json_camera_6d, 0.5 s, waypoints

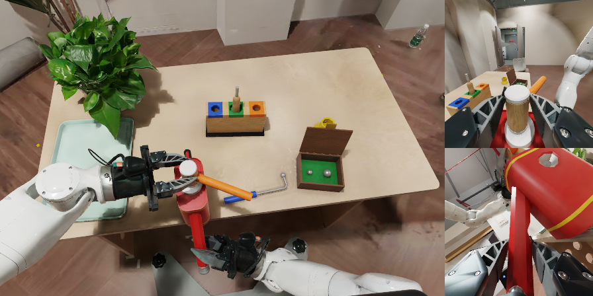R -66 257 755, -90 -35 -26, -13 -36 92, 33. L -75 51 654, 95 -12 28, 24 85 -46, 38. Camera 817, 0 -48 -88
{"right": {"position": [-0.066, 0.257, 0.755], "rotation": [0.415, -0.866, -0.279, -0.128, -0.359, 0.925], "gripper": 0.033}, "left": {"position": [-0.075, 0.051, 0.654], "rotation": [0.185, -0.506, -0.842, 0.242, 0.854, -0.460], "gripper": 0.038}}

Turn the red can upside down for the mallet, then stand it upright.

{"right": {"position": [-0.066, 0.257, 0.755], "rotation": [0.411, -0.868, -0.278, -0.117, -0.353, 0.928], "gripper": 0.000}, "left": {"position": [-0.076, 0.066, 0.674], "rotation": [0.200, -0.526, -0.827, 0.241, 0.844, -0.479], "gripper": 0.000}}
